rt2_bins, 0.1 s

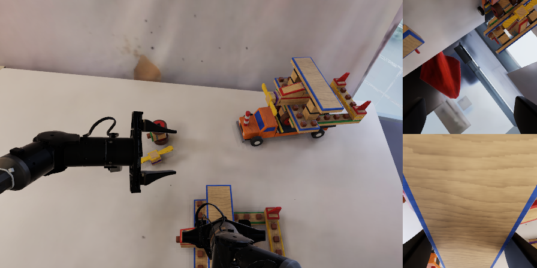R 206 -54 121, 49 6 -87, -15 99 -1, 63. L 312 75 251, 34 -88 -34, 80 8 60, 81. Camera 2 -36 733, 60 8 -79, 13 -99 0

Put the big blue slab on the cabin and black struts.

0 128 128 126 128 127 126 197 128 128 128 128 128 128 46
